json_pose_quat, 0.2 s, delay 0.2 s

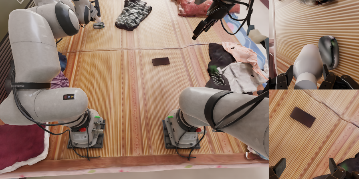R 399 -349 329, 11 2 -99, 60 -80 5, 89. L 920 372 132, 69 6 -72, -72 -8 -69, 63. Camera -96 -6 712, 41 0 -91, 0 -100 0
{"right": {"position": [0.399, -0.349, 0.329], "rotation": [0.009, 0.947, 0.317, 0.057], "gripper": 0.089}, "left": {"position": [0.920, 0.372, 0.132], "rotation": [0.274, -0.690, 0.620, -0.255], "gripper": 0.063}}

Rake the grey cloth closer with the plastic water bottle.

{"left": {"position": [0.882, 0.368, 0.141], "rotation": [0.232, -0.699, 0.642, -0.211], "gripper": 0.024}}
